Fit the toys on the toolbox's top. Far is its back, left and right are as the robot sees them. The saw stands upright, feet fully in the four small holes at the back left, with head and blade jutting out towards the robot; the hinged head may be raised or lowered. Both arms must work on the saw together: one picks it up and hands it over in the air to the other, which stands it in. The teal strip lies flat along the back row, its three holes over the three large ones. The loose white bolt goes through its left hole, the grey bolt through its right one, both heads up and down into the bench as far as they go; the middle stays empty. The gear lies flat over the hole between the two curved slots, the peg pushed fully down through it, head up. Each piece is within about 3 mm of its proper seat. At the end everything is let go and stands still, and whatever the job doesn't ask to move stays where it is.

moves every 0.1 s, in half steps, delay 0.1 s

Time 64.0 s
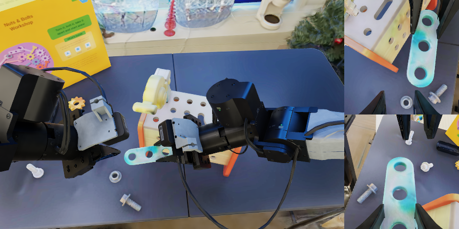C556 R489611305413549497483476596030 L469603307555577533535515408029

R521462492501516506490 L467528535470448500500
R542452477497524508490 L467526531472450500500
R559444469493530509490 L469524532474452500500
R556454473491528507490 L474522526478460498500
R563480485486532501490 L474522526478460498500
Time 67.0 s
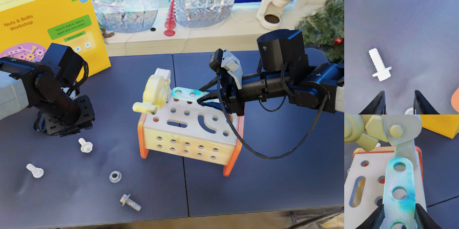C556 R514608341415549518522502597030 L440630332503598520592489537029

R498496506 L471534506487464509500
R498490504 L475532506489470509500
R498488504 L478532502489472509500
R498492504 L478532500489474509500
R500496502 L478528500489478507500
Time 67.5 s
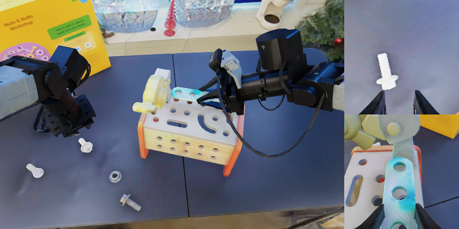C556 R514608341415549518521502598030 L438634334497599516584494554029

L478528500489480507500
L478528500489480509500
L482526499491484509500
L484522499493488507500
L486518497494492505500
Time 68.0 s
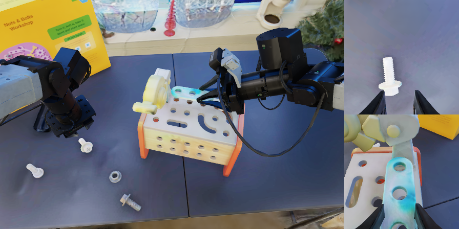C556 R514607342414549518521501598030 L436637335494599513579497562029

L488516495494494505500
L488516495494496505500
L488516495492496505500
L490514497494496505500
L492510499
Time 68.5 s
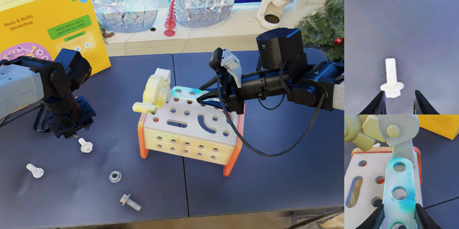C556 R514607342414549518521501598030 L435638334493599511577499563029

L496502502
hold
hold
hold
hold
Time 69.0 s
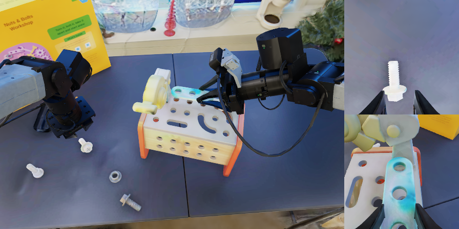C556 R514607342414549518521501598030 L434639335491599510576500564029

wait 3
R498506498502500498490 L499506494
R494512496 L497510490500496500500
R494526498506500499490 L493520483
R496540500508500499490 L492528479498494500500
R502556496 L490542479
R507568491497502492490 L491546485
R507558491495502492490 L493540485
R507544491497502492490 L493540483
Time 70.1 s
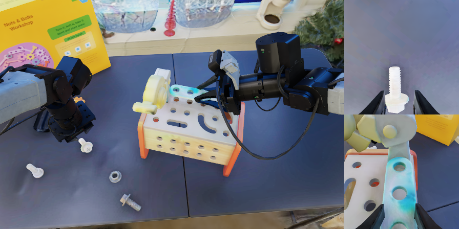C556 R513609343413545520521497598030 L433643335491599511575499566029

R507538491497502494490 L493542483
R507536491497500494490 L493542483494500501500
R507536489497500494490 L494540481494500501500
R505536488495500494490 L496536482494500501500
R505536488495500494490 L496534482
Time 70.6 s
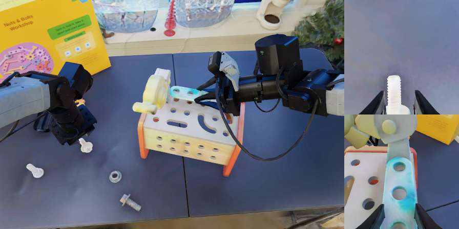C556 R513610343413545520521496598030 L433648335491599511574499567029

R505528492497502494490 L493534483
R502518494 L494534481
R498508496 L494530481
R496502496 L496524480494502501500
L496520482
